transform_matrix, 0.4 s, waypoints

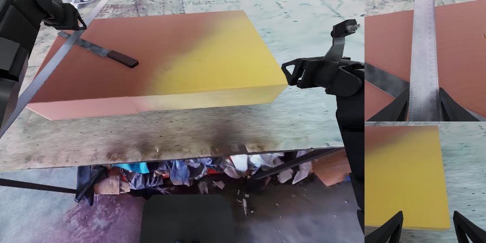R 574 -303 214, 88 12 -46, 13 -99 -1, 63. L 815 415 208, 68 -9 -73, -11 -99 1, 37. Base. Camera 221 24 503, 50 1 -86, 0 -100 -1
right matrix: 0.460 0.134 0.878 0.574 0.055 -0.991 0.123 -0.303 0.886 -0.008 -0.463 0.214; gripper: 0.063
left matrix: 0.722 -0.110 0.683 0.815 -0.070 -0.994 -0.086 0.415 0.688 0.014 -0.726 0.208; gripper: 0.037
base: 0.000 0.000 0.000

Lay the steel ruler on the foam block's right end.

right matrix: 0.460 0.135 0.878 0.574 0.056 -0.991 0.123 -0.303 0.886 -0.007 -0.463 0.214; gripper: 0.064
left matrix: 0.711 -0.236 0.662 0.840 -0.157 -0.971 -0.178 0.310 0.686 0.023 -0.728 0.210; gripper: 0.024
base: 0.000 0.000 -0.001
